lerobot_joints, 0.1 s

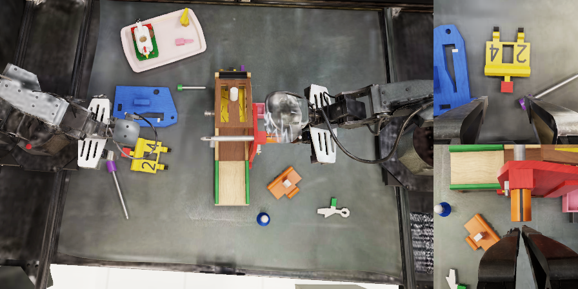R joints 4 -16 36 -1 40 1, -23 -111 167, -4 49 -87, 100 6 -1, 0. L joints -13 -30 61 3 46 -15, -37 278 73, -3 -22 -97, -100 6 2, 48. Camera -225 26 863, 25 2 -97, 5 -100 0
{"right_j1.pos": 4.5, "right_j2.pos": -16.2, "right_j3.pos": 36.3, "right_j4.pos": -0.6, "right_j5.pos": 39.8, "right_j6.pos": 0.6, "right_grip.pos": 0, "left_j1.pos": -13.5, "left_j2.pos": -30.1, "left_j3.pos": 61.3, "left_j4.pos": 3.2, "left_j5.pos": 46.0, "left_j6.pos": -14.7, "left_grip.pos": 77}

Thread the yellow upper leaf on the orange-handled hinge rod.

{"right_j1.pos": 4.5, "right_j2.pos": -16.2, "right_j3.pos": 36.3, "right_j4.pos": -0.6, "right_j5.pos": 39.8, "right_j6.pos": 0.6, "right_grip.pos": 0, "left_j1.pos": -13.8, "left_j2.pos": -27.6, "left_j3.pos": 62.7, "left_j4.pos": 3.8, "left_j5.pos": 44.5, "left_j6.pos": -13.2, "left_grip.pos": 78}
